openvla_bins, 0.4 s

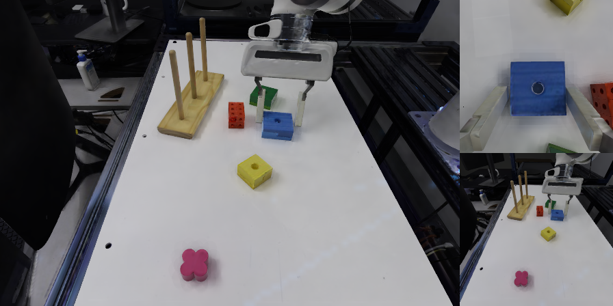R 117 -80 621, -6 93 36, -99 -9 7, 76. Camera 416, 3 -69 -72

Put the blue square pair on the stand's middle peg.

127 132 130 128 128 128 254
